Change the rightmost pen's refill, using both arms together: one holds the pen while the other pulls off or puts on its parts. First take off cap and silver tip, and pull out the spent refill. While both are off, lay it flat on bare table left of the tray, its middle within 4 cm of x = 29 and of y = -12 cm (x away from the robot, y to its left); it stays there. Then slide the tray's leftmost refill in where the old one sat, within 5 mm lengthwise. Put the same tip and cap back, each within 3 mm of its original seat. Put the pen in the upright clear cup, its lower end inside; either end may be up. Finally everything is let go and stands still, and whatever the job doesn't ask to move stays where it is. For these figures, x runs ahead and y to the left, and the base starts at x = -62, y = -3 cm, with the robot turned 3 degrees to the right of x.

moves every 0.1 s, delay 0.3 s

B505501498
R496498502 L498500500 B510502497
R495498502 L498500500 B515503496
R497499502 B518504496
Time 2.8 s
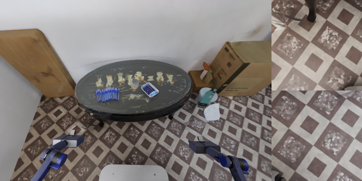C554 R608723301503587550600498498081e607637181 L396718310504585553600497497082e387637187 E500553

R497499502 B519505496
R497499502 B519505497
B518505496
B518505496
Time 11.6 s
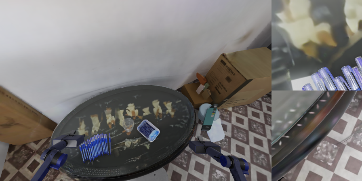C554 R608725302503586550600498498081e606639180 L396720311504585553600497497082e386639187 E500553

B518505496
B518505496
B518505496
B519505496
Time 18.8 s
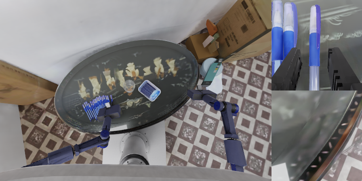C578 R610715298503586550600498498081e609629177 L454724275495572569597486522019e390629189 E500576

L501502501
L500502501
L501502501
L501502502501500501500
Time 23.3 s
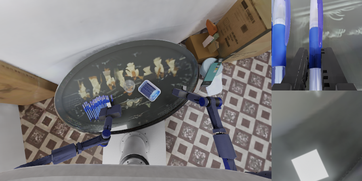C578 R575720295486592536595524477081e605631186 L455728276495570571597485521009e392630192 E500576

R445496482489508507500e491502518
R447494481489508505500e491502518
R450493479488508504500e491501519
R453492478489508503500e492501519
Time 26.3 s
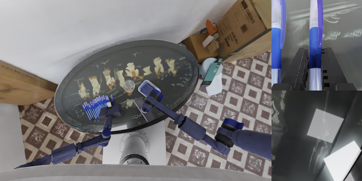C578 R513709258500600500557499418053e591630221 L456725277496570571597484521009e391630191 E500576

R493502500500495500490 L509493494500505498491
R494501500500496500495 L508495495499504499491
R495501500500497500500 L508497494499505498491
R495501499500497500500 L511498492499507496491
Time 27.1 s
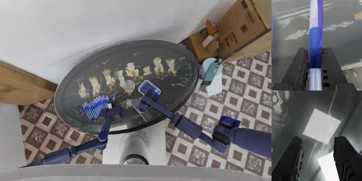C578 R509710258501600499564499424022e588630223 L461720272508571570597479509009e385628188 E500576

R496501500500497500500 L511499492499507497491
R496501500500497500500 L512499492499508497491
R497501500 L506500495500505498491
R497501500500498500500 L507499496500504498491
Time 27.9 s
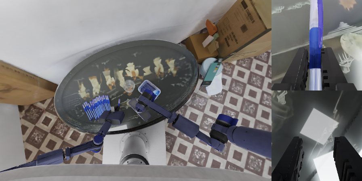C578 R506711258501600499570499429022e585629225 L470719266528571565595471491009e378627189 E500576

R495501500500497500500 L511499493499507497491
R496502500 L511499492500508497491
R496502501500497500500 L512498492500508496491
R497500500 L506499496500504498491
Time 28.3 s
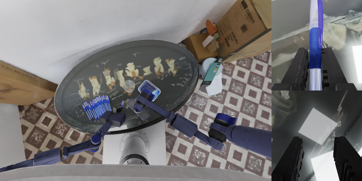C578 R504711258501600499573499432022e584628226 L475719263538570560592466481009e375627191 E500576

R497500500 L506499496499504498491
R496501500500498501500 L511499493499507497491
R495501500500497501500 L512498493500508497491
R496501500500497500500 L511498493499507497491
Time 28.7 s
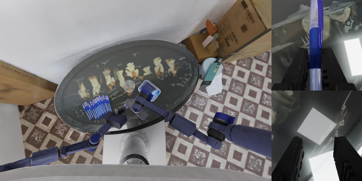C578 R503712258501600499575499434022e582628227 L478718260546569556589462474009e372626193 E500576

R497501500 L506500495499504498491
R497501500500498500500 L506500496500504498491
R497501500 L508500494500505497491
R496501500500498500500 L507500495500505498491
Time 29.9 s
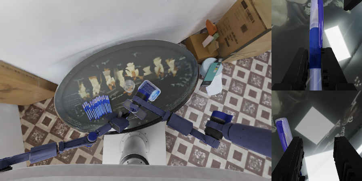C578 R499713258501600499580499440022e579627228 L487718253563565543577453457009e370626198 E500576

L504500498500502499491
L503500498500502499491
L503499498
L502500498500502499491
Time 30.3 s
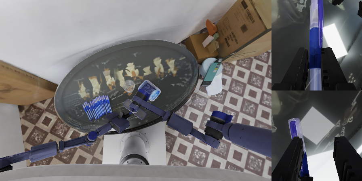C578 R499713258501600499580499440022e579627228 L489718252565564540575452454009e370626198 E500576

L502500498
L502500499
L502500499500501500491
L502500499500502499491
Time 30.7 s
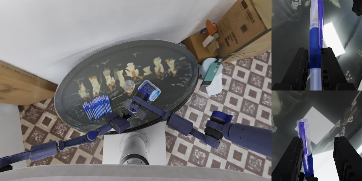C578 R499713258501600499580499440022e579627228 L490718251567563539573451453009e370626199 E500576

L502500498
L501500499500502500491
L502499499
L502500499500501499491
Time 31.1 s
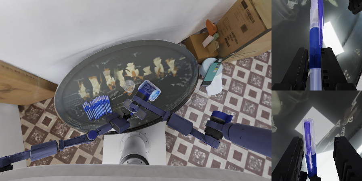C578 R499713258501600499580499440022e579627228 L490717251568562538572451451009e370626199 E500576

L502500499
L502500498500502500491
L502500498
hold
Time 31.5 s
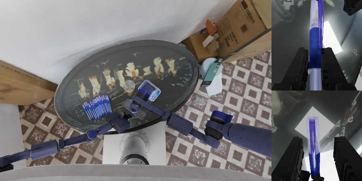C578 R499713258501600499580499440022e579627228 L491717251569562537571450450009e370627199 E500576

hold
hold
hold
R500503501
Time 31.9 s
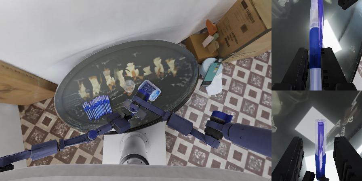C578 R499713258501600499580499440022e579627228 L492717249570562535570450449009e370627199 E500576

R500506501
R500506500
R500504500
R500504499
R500504498
R500504498
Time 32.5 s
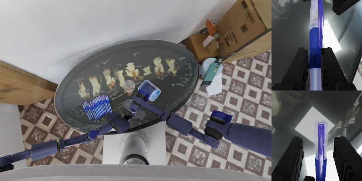C578 R499715258501600499580499440022e579627228 L492717249570562535570450449009e370627199 E500576

R500503498
R500503498
R500503499
R500502499
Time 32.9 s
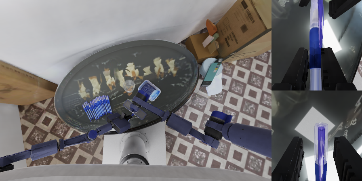C578 R499717258501600499580499440022e579627228 L492717249570562535570450449009e370627199 E500576

R500502499
R500502499
R500502499
R500502500
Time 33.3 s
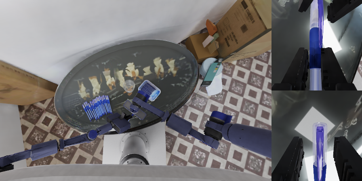C578 R499718257501600499580499440022e579627227 L492717249570562535570450449009e370627199 E500576

R500503500
R500503500
R500502500
R500502499
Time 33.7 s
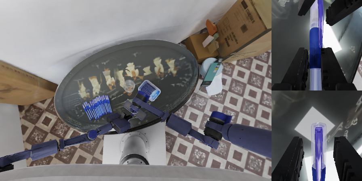C578 R499719257501600499580499440022e579627227 L492717249570562535570450449009e370627199 E500576

R500502499
R500502500
hold
hold
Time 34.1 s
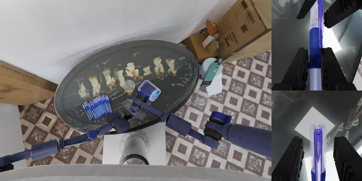C578 R499720257501600499580499440022e578627227 L492717249570562535570450449009e370627199 E500576

hold
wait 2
R500500500500501500478
R500501500500501500478
R500500500500500500491
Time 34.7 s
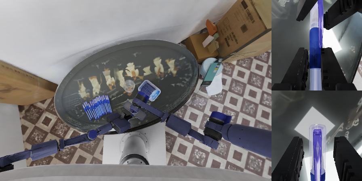C578 R499720257501600499580499440021e578627227 L492717249570562535570450449009e370627199 E500576

R500500500500500500491
R500500500500500500491
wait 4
L500500500500500500514
L500500500500500500512
L500500500500500500507
hold
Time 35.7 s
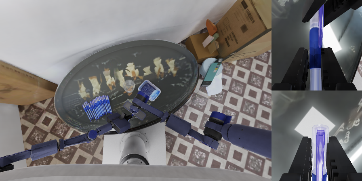C578 R499720257500600499580499440009e578627227 L492717249570562535570450449014e370627199 E500576

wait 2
L501500500502498498500
L501501500504497497500
L502502498506498498500
L502502499505499498500
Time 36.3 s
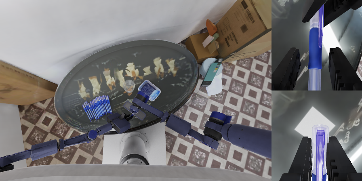C578 R499720257500600499580499440009e578627227 L492717251570561537570449451021e371627200 E500576

L500502502505498497500
L500501503505498497500
L500501503505498497500
L500501503505498497500e504502518
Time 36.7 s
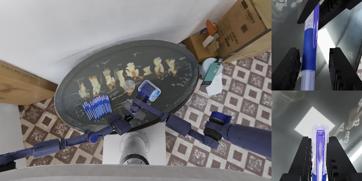C578 R499720257501600499580499440009e578627227 L493718249572555543569448450021e372627203 E500576

L502500502504498498500e504502518
L502500503503498498500
L502500501503498498500
L501500504504498498500e508501525
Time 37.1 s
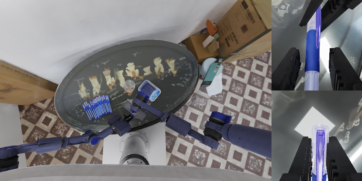C578 R499720257501600499580499440009e578627227 L494718250572549548569449448021e373628210 E500576

L502500502503498498500
L502500503503499498500
L502500501
hold
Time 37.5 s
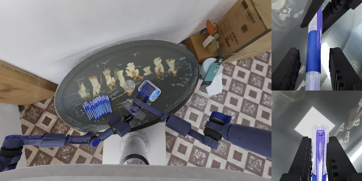C578 R499720257501600499580499440009e578627227 L494719250572546553570450448021e376628219 E500576

hold
hold
hold
hold
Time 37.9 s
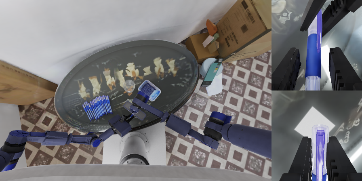C578 R499720257501600499580499440009e578627227 L494719250572545554570451448021e377628222 E500576

L500500500500500500479
L500500500500500500479
L500500500500500500490
L500500500500500500491
L500500500500500500491
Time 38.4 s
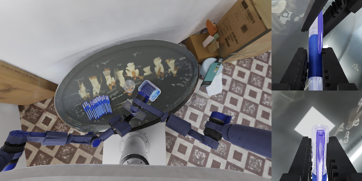C578 R499720257501600499580499440009e578627227 L494719250572545554570451448010e377628222 E500576

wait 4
R503500504
R506499508
R507499510
R508500511
R506500508
R506500508
R508500510
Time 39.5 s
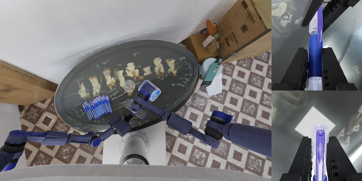C578 R501719260500600499580499440009e580627228 L494718251571544554570451448010e377628222 E500576

R509500512
R509500512
R507500510
R506501506
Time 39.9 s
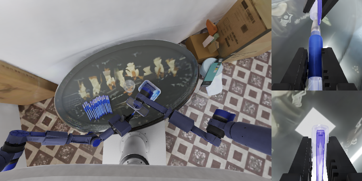C578 R504719264500600499580500440009e582627230 L494718251571544554570451448009e377628222 E500576

R506501504
R506502499
R506504495
R508505493
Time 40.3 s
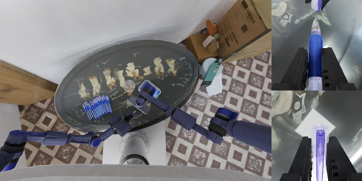C578 R507720267500600499580499440009e584627231 L494718251571544554570451448009e377628222 E500576

R511506493
R511506493
R511505493
R510504493
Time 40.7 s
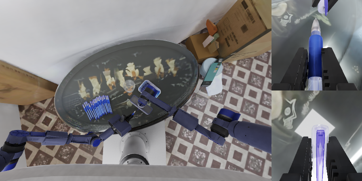C578 R511721265500600499580500440009e587628230 L494718251571544554570451448009e377628222 E500576

R509505494
R507504495
R506503496
R506504496
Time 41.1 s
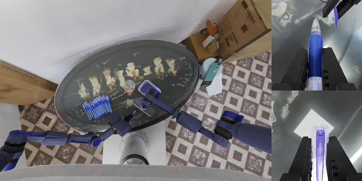C578 R515723263500600499580499440009e591629228 L494718251571544554570451448009e377628222 E500576

R506504496
R505503497
R504503497
R503502498
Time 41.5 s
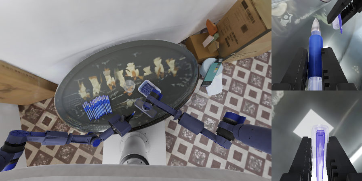C578 R517725261500600499580499440009e593629227 L494718251571544554570451448009e377628222 E500576

R502503499
R502504499
R502504499
R502503499
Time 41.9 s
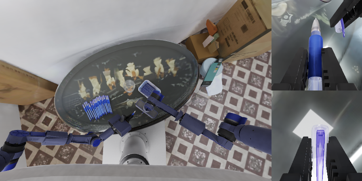C578 R518726260500600500580500440009e595629226 L494718251571544554570451448009e377628222 E500576

R501502499
R500502500
R499502501
R499502502
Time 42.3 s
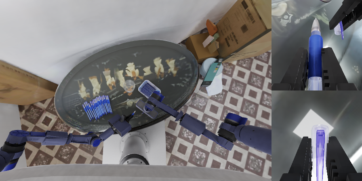C578 R519727260500600500580500440009e595630226 L494718251571544554570451448009e377628222 E500576

R499501502
R499501502
R499501501
R499501501
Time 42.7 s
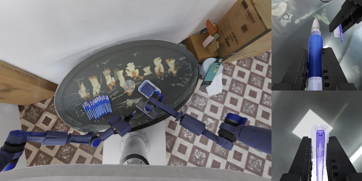C578 R519728259501600499580499440009e595630226 L494718251571544554570451448009e377628222 E500576

R499501501
R499501500
R500501499
R500502498
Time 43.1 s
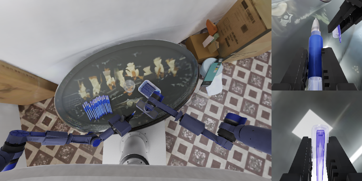C578 R519729260501600499580499440009e594629226 L494718251571544554570451448009e377628222 E500576

R500502499
R500502499
R500501499500501500514
R500500499500500500511
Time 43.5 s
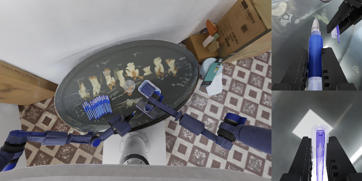C578 R519729260501600499580499440009e594629226 L494718251571544554570451448009e377628222 E500576

R500500500500500500506
hold
hold
hold
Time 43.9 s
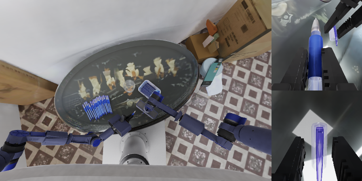C578 R519730260501600499580499440019e594629226 L494718251571544554570451448009e377628222 E500576

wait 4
R500494499
R500488499
R501486499
R501491499
R497494502
R493493505
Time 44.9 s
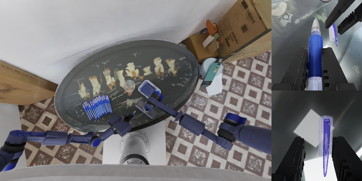C578 R518725260500600500579500439019e594629226 L494718251571544554570451448009e377628222 E500576

R490494505
R487495505
R486496504
R487496505
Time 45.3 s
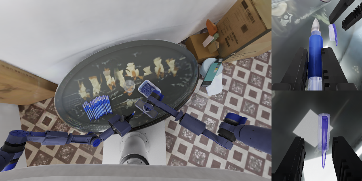C578 R516723261500600499580499439019e593629227 L494718251571544554570451448009e377628222 E500576

R487496504
R487495503
R487495502
R488496502
